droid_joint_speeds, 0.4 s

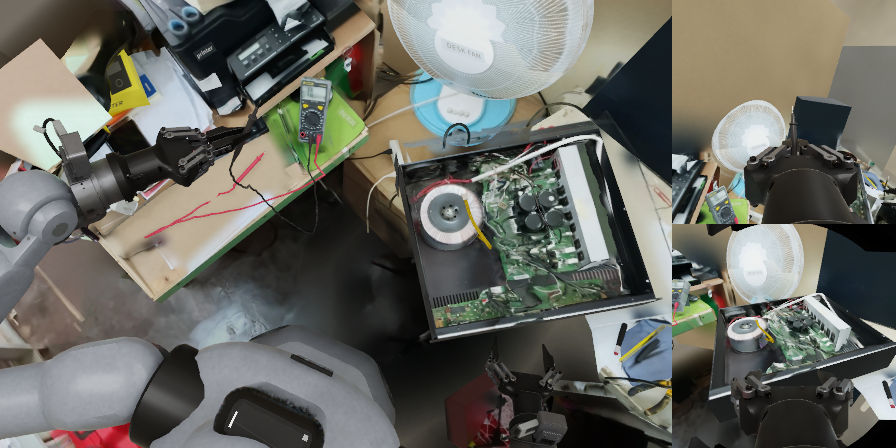R joints -116 72 71 136 23 -33 -36, 304 -339 150, 79 18 -58, 25 -97 4, 90. L joints -28 35 47 -137 -106 23 22, 372 229 490, 75 -63 -19, -59 -77 23, 11. Camera 128 -28 1255, 22 10 -97, 40 -92 0

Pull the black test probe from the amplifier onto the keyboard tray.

[0.00, 0.00, 0.00, 0.00, 0.00, 0.00, 0.00, 0.00, -0.03, 0.64, -0.09, 0.19, -0.06, -0.14, 0.38, 1.00]
